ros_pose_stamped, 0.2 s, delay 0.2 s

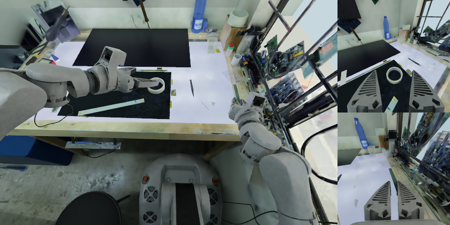R 610 -239 19, 81 -24 -54, -29 -96 -1, 23. L 648 194 126, 67 -46 -59, -57 -82 0, 119. Camera 233 75 551, 49 2 -87, 4 -100 -1
right_pose: {position: {x: 0.6099, y: -0.2390, z: 0.0186}, orientation: {x: 0.867, y: -0.129, z: 0.477, w: 0.067}}
right_gripper: {position: 0.0229}
left_pose: {position: {x: 0.6479, y: 0.1937, z: 0.1262}, orientation: {x: 0.850, y: -0.265, z: 0.434, w: 0.137}}
left_gripper: {position: 0.1186}

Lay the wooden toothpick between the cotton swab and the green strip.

right_pose: {position: {x: 0.5920, y: -0.1935, z: 0.0444}, orientation: {x: 0.873, y: -0.081, z: 0.480, w: 0.039}}
right_gripper: {position: 0.0250}
left_pose: {position: {x: 0.6479, y: 0.1936, z: 0.1262}, orientation: {x: 0.850, y: -0.265, z: 0.434, w: 0.137}}
left_gripper: {position: 0.1197}
